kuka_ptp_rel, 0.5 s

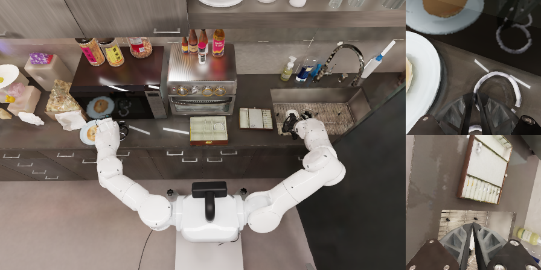R joints 57 -46 -104 -83 37 -24 13, 519 -464 133, 58 12 -81, 79 17 59, 0. L joints 4 -34 22 -41 -114 37 6, 584 581 27, 52 20 -83, 37 -93 0, 5. Camera -128 20 1253, 47 0 -88, -1 -100 -1

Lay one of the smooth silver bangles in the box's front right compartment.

L: PTP_REL {A1 -1.29, A2 0.75, A3 -0.18, A4 -1.37, A5 0.06, A6 0.92, A7 1.08}
L: GRIP(0.0)
